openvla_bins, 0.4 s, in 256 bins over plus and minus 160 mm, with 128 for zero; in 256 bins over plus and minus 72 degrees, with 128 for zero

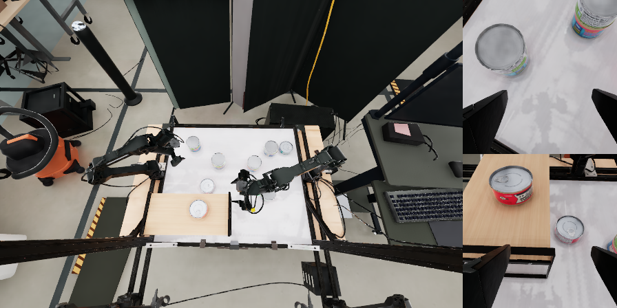R 9 179 801, -76 28 59, -1 -91 41, 79. L -287 -9 963, 44 13 89, 47 81 -36, 79. Camera 1023, -1 -41 -91

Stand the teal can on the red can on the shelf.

210 87 135 128 143 165 255 128 128 128 128 128 128 255
